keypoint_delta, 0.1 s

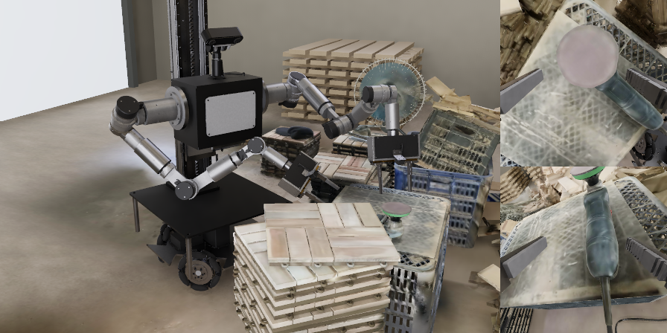R 279 679 1564, 82 51 -26, -47 34 -81, 91. L 470 614 1472, 6 95 -30, -99 0 -17, 91. Base. Camera 1153, 0 34 94, 100 0 0

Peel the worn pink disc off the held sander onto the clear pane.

R504504498501499505497503498 L501502498496501500505501502 B500500500
